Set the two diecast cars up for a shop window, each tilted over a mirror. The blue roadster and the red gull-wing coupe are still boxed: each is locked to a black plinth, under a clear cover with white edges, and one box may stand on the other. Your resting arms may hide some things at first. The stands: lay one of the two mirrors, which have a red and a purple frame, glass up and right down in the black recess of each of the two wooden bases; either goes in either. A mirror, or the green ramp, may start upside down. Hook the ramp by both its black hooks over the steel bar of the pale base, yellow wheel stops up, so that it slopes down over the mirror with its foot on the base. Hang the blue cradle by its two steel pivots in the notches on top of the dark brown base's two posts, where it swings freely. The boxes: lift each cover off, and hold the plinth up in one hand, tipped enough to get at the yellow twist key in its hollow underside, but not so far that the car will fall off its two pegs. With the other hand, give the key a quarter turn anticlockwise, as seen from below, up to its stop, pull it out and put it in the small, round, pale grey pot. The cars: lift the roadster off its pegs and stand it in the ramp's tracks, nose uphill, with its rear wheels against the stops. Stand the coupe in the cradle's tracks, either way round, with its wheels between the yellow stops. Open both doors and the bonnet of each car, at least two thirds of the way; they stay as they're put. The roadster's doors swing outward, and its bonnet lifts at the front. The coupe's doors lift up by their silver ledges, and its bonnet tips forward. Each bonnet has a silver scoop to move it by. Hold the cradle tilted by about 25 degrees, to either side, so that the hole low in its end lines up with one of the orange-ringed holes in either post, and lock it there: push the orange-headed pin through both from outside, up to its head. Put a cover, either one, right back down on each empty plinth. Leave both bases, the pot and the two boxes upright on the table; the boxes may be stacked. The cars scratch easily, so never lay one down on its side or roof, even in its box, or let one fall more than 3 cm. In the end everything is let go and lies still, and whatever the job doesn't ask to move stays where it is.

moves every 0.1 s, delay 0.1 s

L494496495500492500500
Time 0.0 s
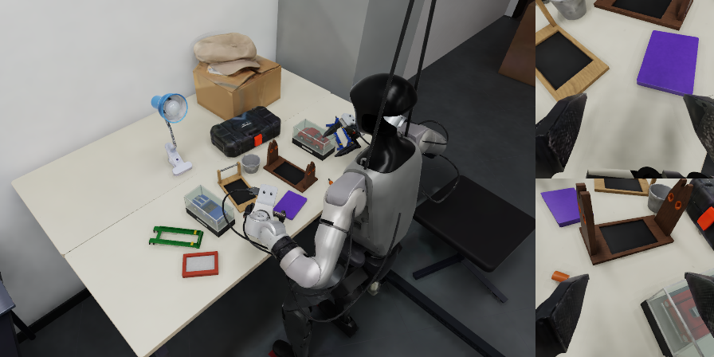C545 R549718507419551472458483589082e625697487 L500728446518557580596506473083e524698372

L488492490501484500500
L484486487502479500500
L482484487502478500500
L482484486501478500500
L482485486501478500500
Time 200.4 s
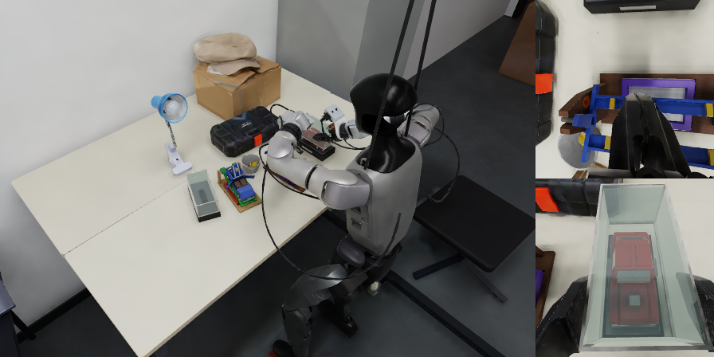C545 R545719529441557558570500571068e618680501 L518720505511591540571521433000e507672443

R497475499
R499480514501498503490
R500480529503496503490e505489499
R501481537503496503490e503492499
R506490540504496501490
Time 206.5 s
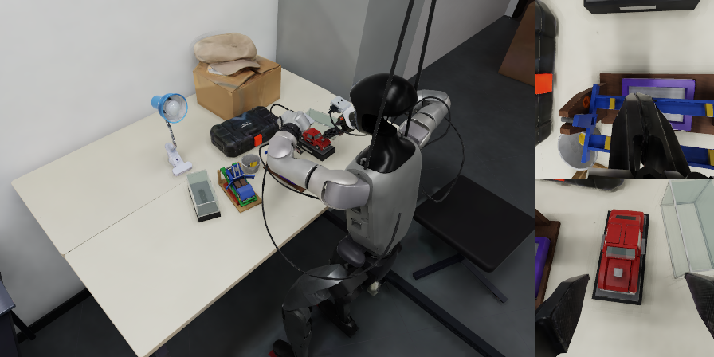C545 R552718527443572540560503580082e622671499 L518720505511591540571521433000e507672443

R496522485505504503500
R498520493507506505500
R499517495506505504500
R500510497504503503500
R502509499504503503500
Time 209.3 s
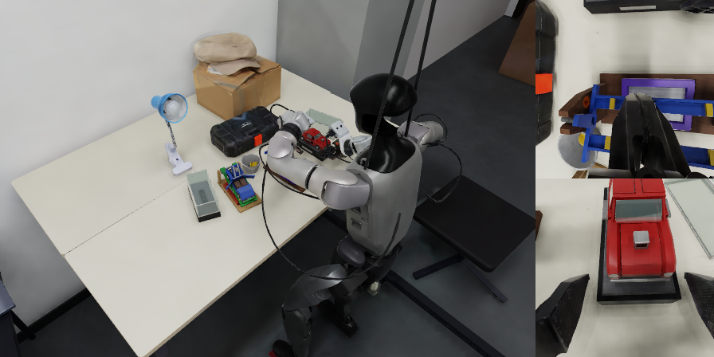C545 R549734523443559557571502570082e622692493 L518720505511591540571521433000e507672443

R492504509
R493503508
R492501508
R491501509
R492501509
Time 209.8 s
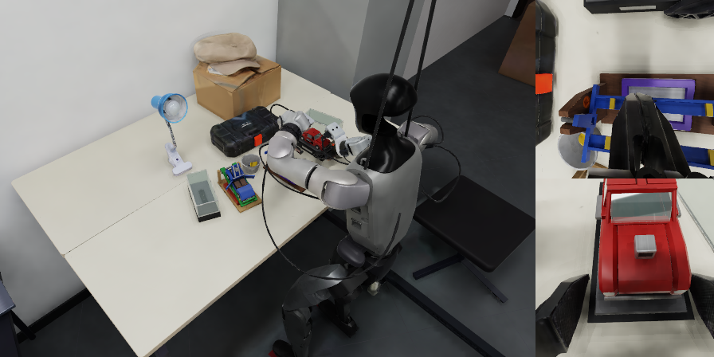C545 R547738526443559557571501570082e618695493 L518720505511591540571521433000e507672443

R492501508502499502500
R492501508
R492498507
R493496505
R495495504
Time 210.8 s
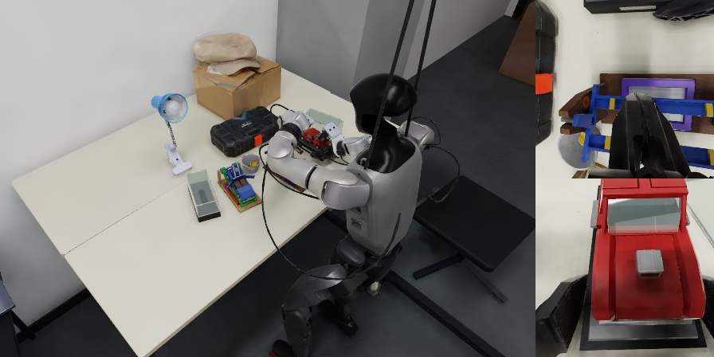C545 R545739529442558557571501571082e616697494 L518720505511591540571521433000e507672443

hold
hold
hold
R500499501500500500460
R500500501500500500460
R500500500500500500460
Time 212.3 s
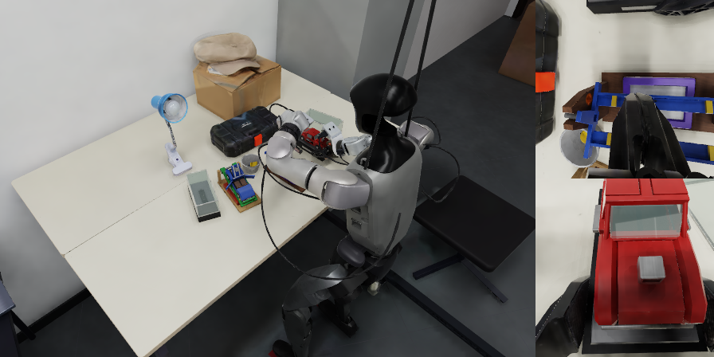C545 R544739529441557557571501571070e616697494 L517718505512590542571522433000e506672441

L504470496510503497500
L505470495510503497500
L503466494512503496500
L501460493514503495500
L504460492516504495500
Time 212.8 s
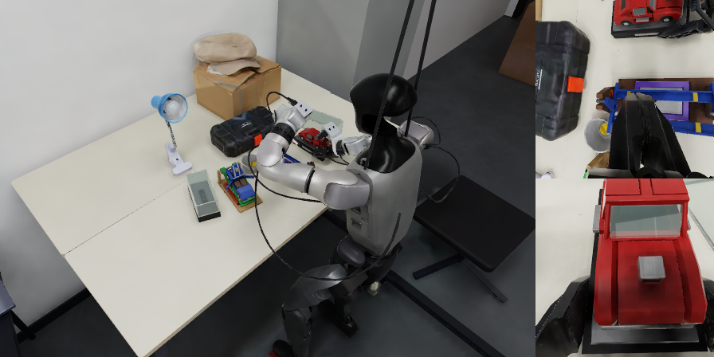C545 R544739529441557557571501571070e616697494 L517702502517581557571530436000e500669433

L504458492517505494500
L503466493515504495500
L504464493517505495514
L503462490519505494506
L502471493515504496500
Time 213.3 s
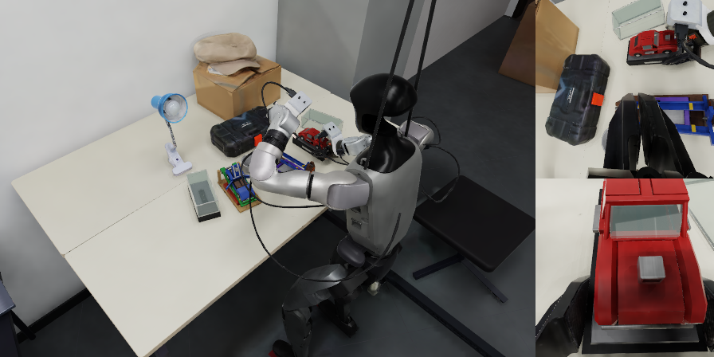C545 R544739529441557557571501571070e616697494 L516687499525564573570539441006e496669423

L503472493515504496500
L502472491517504495506
L499470488521504493507
L501470489523505493505e500524478
L502473489522505495505e502524481
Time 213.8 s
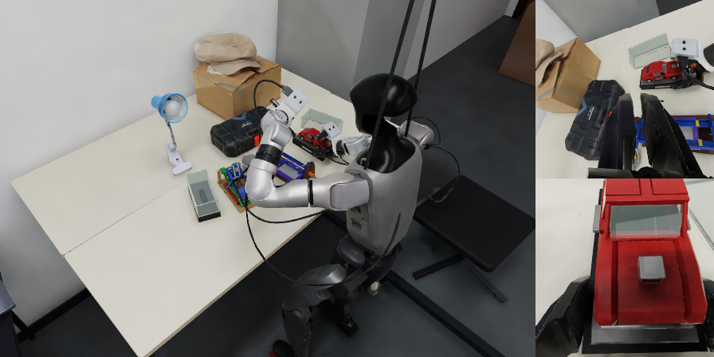C545 R544739529441557557570501571070e616697494 L516676495533542585572547449009e495674413

L500477490521504496500
L499482490520503497508
L498486490519503497506
L499489488520504497500
L499492487522504496500
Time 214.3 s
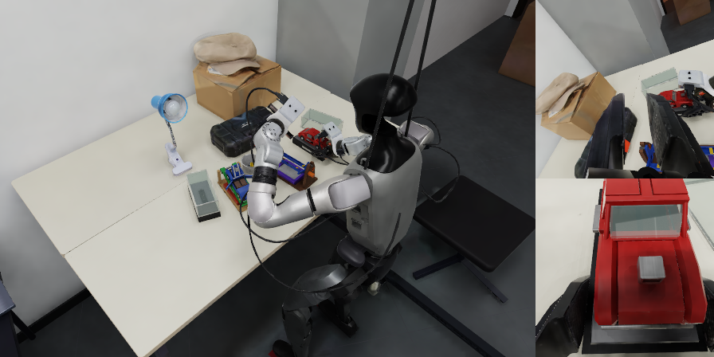C545 R544739529441557557570501571070e616697494 L516669491541513590574554459018e497685405

L499497487522504496506
L499499488520503496506
L499504488519503497506
L499509487519504496500
L498516486520504496500
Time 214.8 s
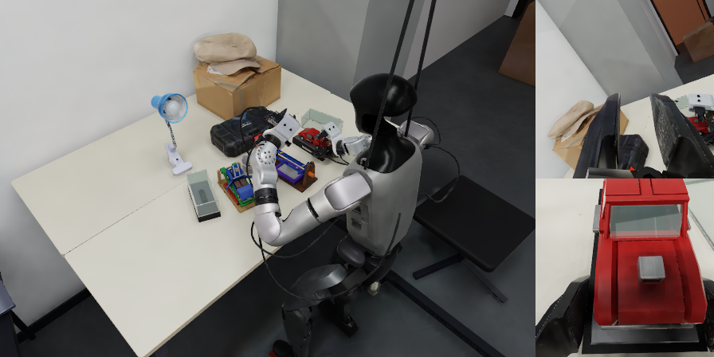C545 R544739529441557557570501571070e616697494 L515669487545482587577558472026e504698402

L498521485522504496500
L499528484522504496500
L499533484521504496500
L500538484520504496500
L499540484520504495500
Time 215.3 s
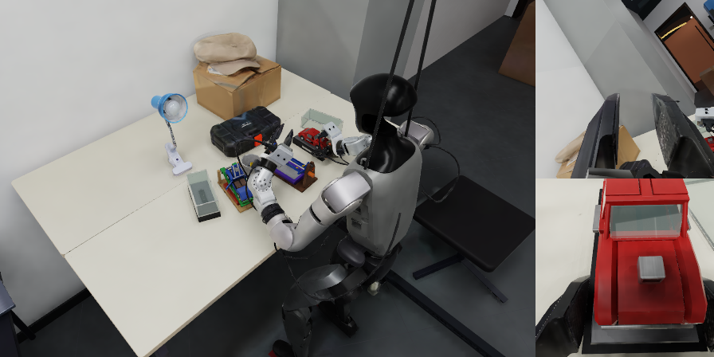C545 R544739529441557557570501571070e616697494 L514679481546451574581557487026e514710408

L500529488514502496500
L500517493506500498500
L503508496
R500485501 L505503498
R500471501 L505502499
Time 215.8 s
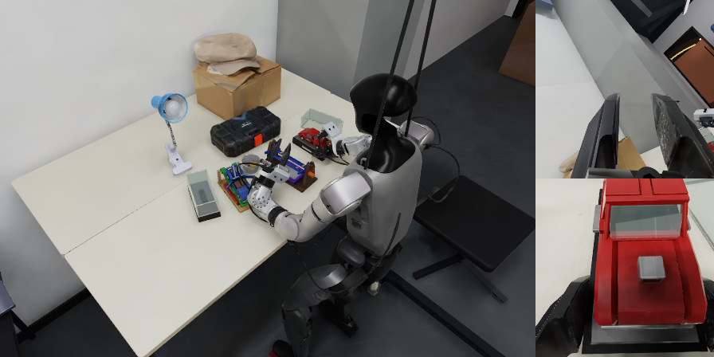C545 R545739529442558557570501571070e616696494 L512688478545438564583555495026e519713417

R498468500 L505501499
R494469501501501503490 L506501500
R489471491498495508490 L505501499
R485469481495489513490 L503501499
R482466474494485517490
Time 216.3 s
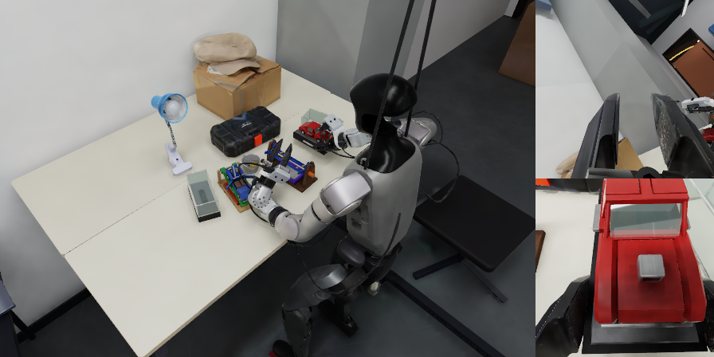C545 R544729527439559553568503574070e618691496 L513688478546438564583555494026e519713417

R483469471493484517490
R483468471492484518490
R483466471492485518490
R483466471492485518490
R483466471493485518490e505501496
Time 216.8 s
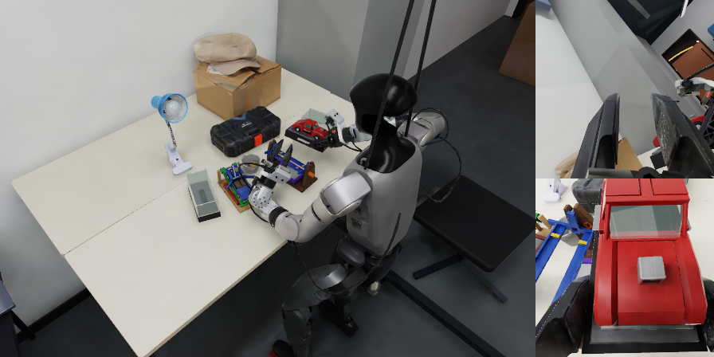C545 R537717514417547529544526586070e622686496 L514688478546438564583555494026e519713416

R484467472493485518490e503504496
R485467472492485517490
R486469471492484516490
R486469470492484517490
R485466470492484518490
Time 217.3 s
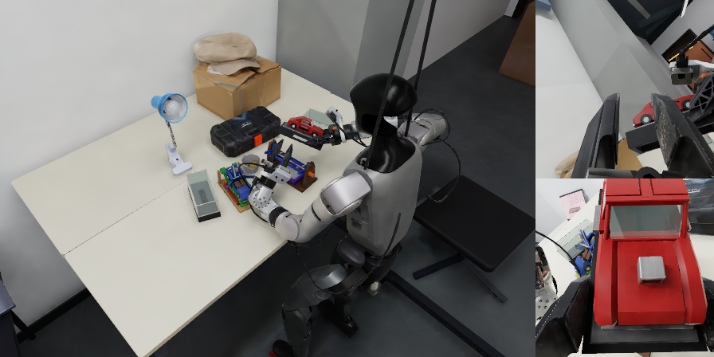C545 R530706501404528503516543589070e623687495 L514688478546438564583555494026e519713416

R485464471493484518490
R486467473493485516490
R489473477493487514490
R491478482494490511490
R495485489496494508490
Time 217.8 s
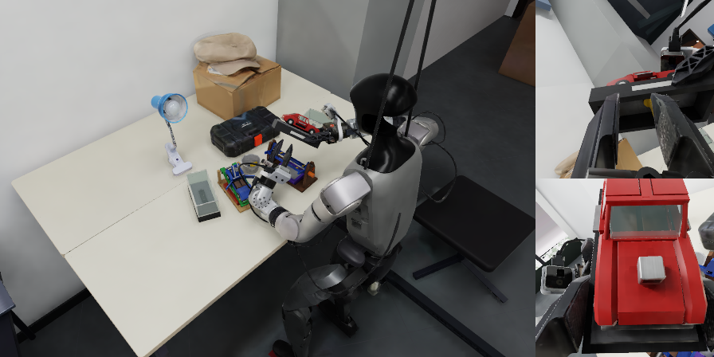C545 R524694489402506480486552584070e619691496 L514688478546438564583555494026e519713416

R495486491497495507490e493509499
R495486492497495507490
R495485492498495507490
R497486495498496506490
R497487494498496506490
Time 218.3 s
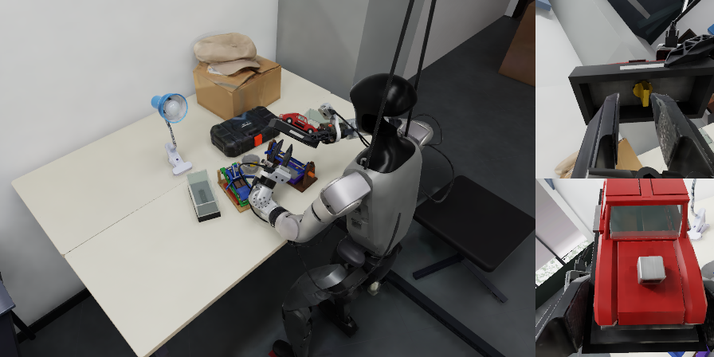C545 R522690485404498472475555580070e615694496 L514688478546438564583555494026e519713416

R497488494498496506490
R497488494498496506490
R497489494498497505490
R498490496498498504490
R499492498499499503490
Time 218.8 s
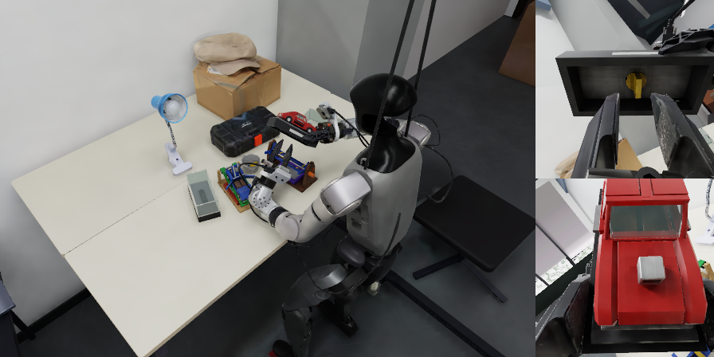C545 R520688482406493467469555577070e614695496 L514688478546438564583555494026e519713416

R499493499499499503490
R499493499499499503490
R500493500499499503490
R500493500499500503490
R500494500
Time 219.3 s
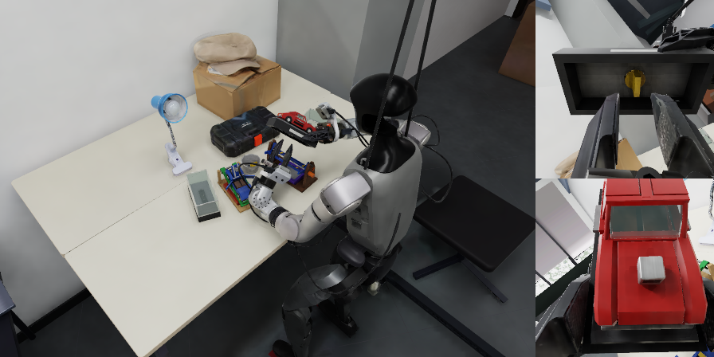C545 R520688482406492466468555577070e613696496 L514688478546438564583555494026e519713416

R500494501
R500496500
R500498500
hold
hold
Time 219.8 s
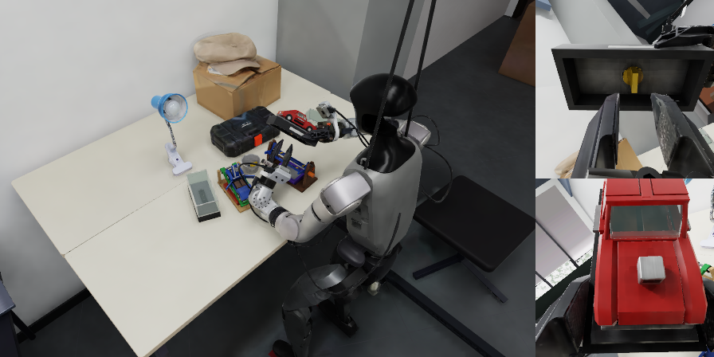C545 R520686482406490467467555576070e613696496 L514688478546438564583555494026e519713417

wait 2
L502497506
L505495511
L506496511
L506496511
L505494511
L507491512
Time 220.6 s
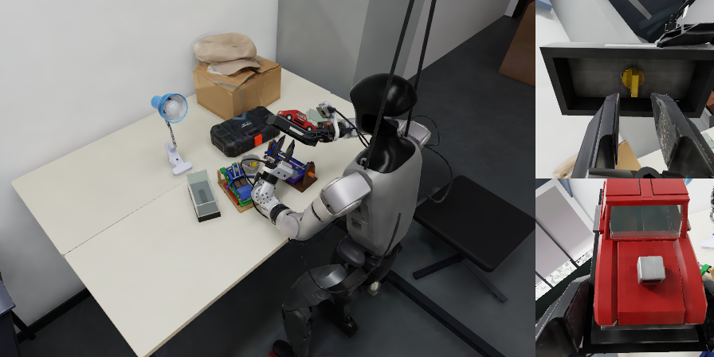C545 R520686482406490467467555576070e613696496 L515686481545438564584555494026e520713418

L507490511
L505494507
L502497503
L500498501
L500498501
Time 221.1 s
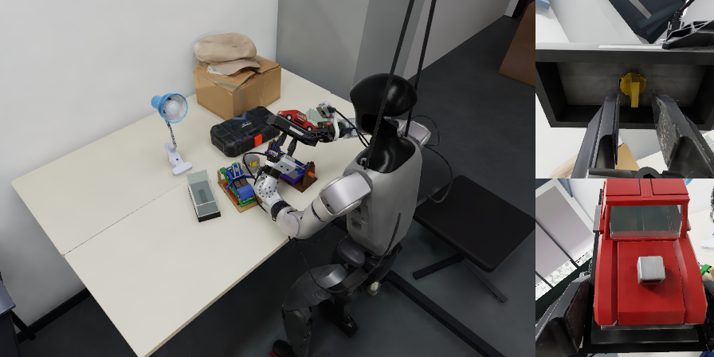C545 R520686482406490467467555576070e613696496 L517684484546438564583555494026e520713419

hold
hold
L500499501500500500474
L500500501500500500474
L500500500500500500488
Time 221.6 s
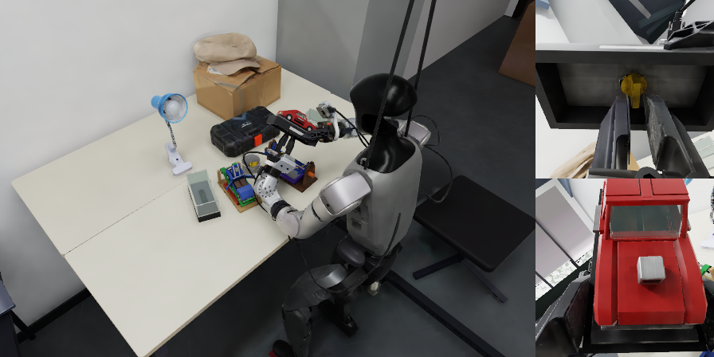C545 R520686482406490467467555576070e613696496 L517683484546438564583555494009e520713419

hold
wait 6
L501500500491512488496
L501500500482524476496
L501499500476532467496
L501499501475534465496
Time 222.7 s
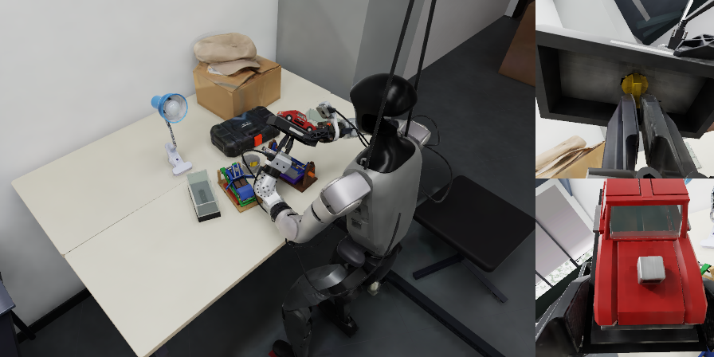C545 R520686482406491466467555577070e613696496 L517684484546439564588539474005e518713415

L501499501475535464496
L500499501475535464496
L501500501475535463496
L500500501474535464496
L499499501474534464496
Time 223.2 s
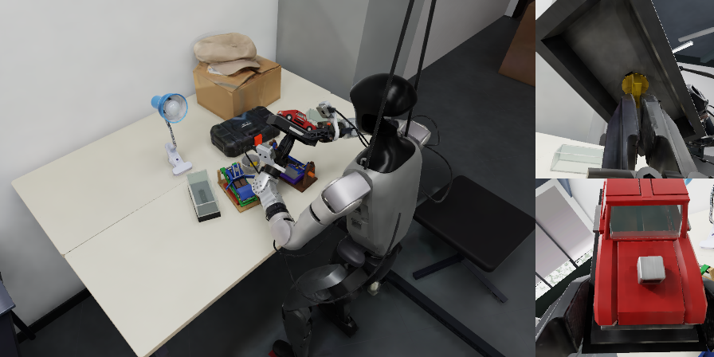C545 R520686482406490467467555577070e613696496 L518684484548439563566477428005e513709408

L499499501474534464496
L499500501483522476496
L498501501491510488496
L497501501497502496496
L497500501
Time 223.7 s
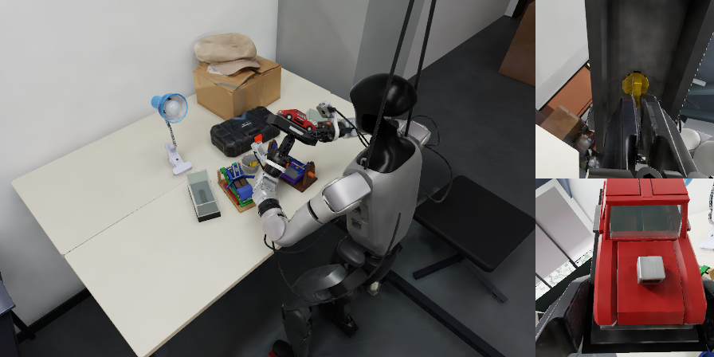C545 R520686483406490467467555577070e613696496 L518683483547437562524442422005e508705408

L497500502
L497500502
L497500502
L498500501
L498500501
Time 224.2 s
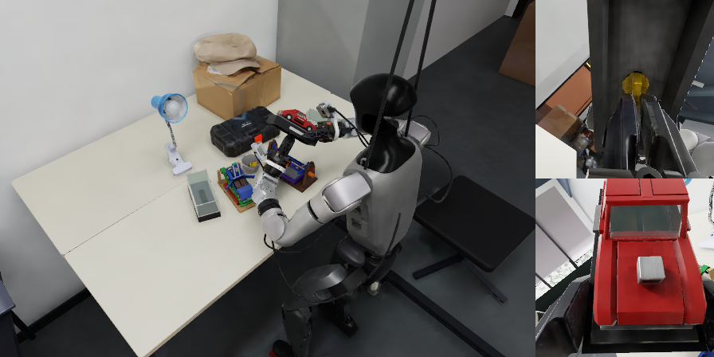C545 R520686483406490467468555577070e613696496 L518683483547437562522441422005e508705408

L497501498501497502496
L495503496503495504496
L494504495503496504497
L494505494502497502497
L495505496
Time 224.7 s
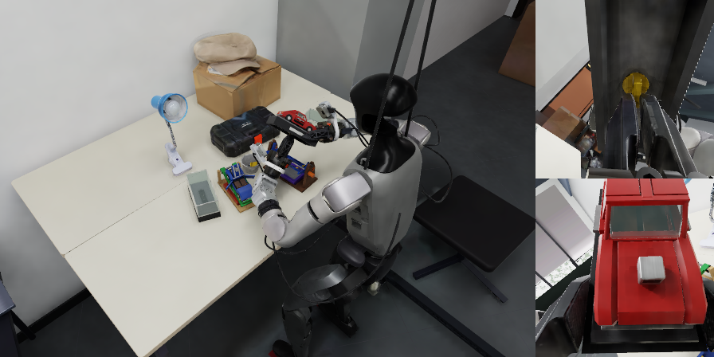C545 R520687482406491467467555577070e613696496 L518684482547437562525443422005e509706407

L495505496
L495505495
L496505495e505504498
L495505495e505505498
L495505495
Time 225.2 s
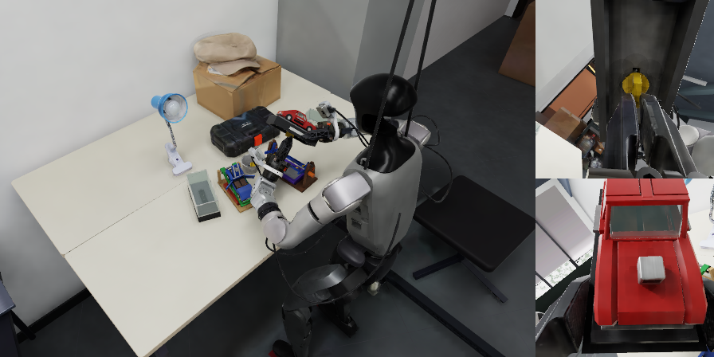C545 R520686482406490467467555577070e613696496 L516685481546436562526443422005e509706406

L496505496
R499502501 L499501496
R499502502 L500499497
R500502501 L500499497
L500499497
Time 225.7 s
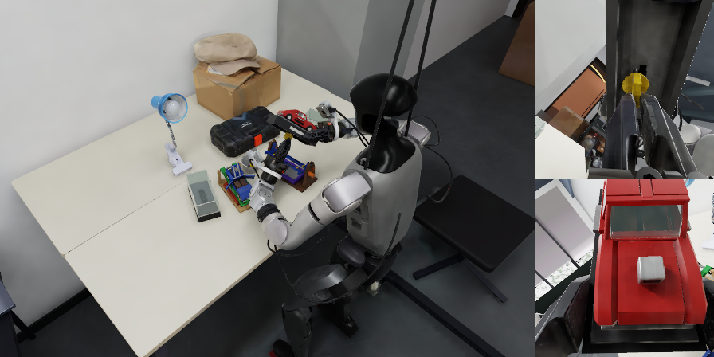C545 R520686482406489466466555576070e613696496 L515687480546438563527442423005e510707406

L500499498
hold
hold
hold
R497490507505504495490 L493510492498499502496
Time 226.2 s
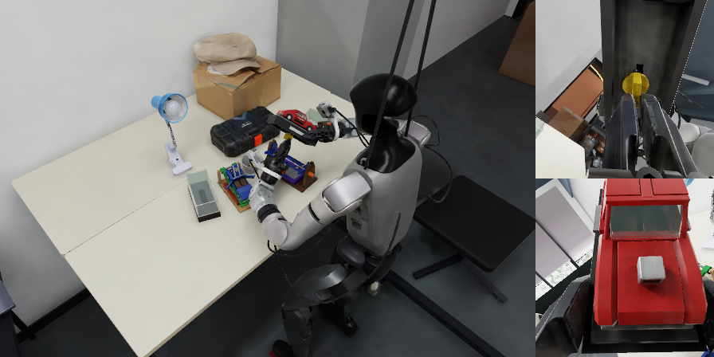C545 R520686482406490467467555577070e613695497 L515687480546437563527443423005e510707405

R495479515510509490490 L486519485497498503496
R495475520512512488490 L484521492491494507496
R496479523511513488490 L486517503487491510496
R498491526510514486490 L489513510485490512496
R500498530510515486490e492489507 L491511511485490512496
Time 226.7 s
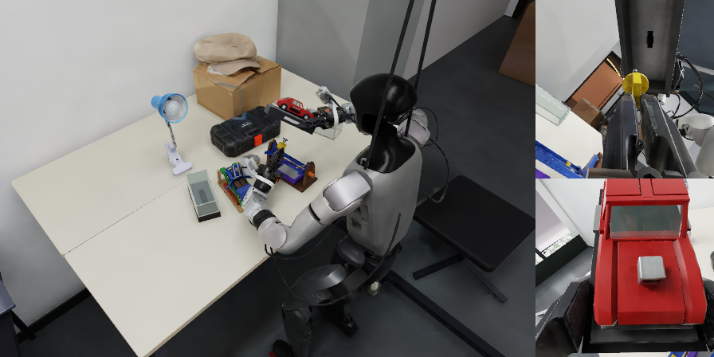C545 R519679489402509480486545588070e611686503 L510694478547450573538437432005e509705401

R503509533509516486490e492501503 L491511511485489511496
R505514536510516486490 L491511511485489511496
R507521537510516486490 L491510511485490511496
R508525535509515487490 L491509510486491511496
R506521527507512491490 L494506507490493508496
